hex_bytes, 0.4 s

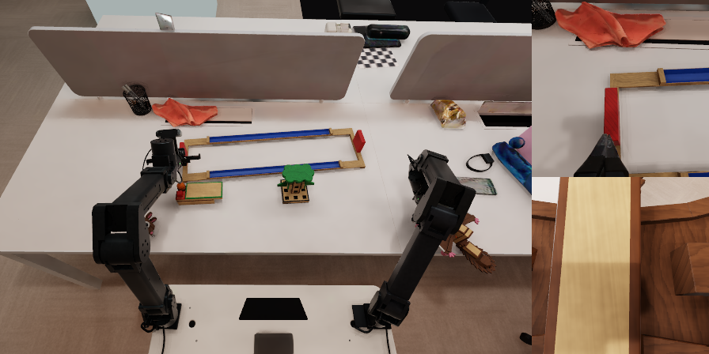R 589 887 381, 47 71 -52, -74 0 -67, 31. L -290 799 596, -8 59 80, 99 -1 11, 0. Camera 915, 2 85 53, 100 -2 0

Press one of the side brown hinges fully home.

80E8077EA80F8237E878A7897FD89480180B8048AD
